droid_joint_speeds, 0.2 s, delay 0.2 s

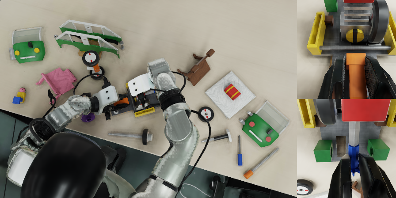R joints -98 -25 94 42 12 0 72, 356 -47 58, 6 -2 -100, 78 63 3, 12. L joints -15 34 -18 -23 -18 43 -27, 286 42 28, 54 -68 -50, -79 -62 -1, 22. Camera 55 -128 928, 28 11 -95, 36 -93 0

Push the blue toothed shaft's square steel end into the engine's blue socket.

[0.00, -0.01, 0.00, 0.00, 0.00, 0.00, 0.01, 1.00, 0.00, 0.00, 0.00, 0.00, 0.00, 0.00, 0.00, 1.00]
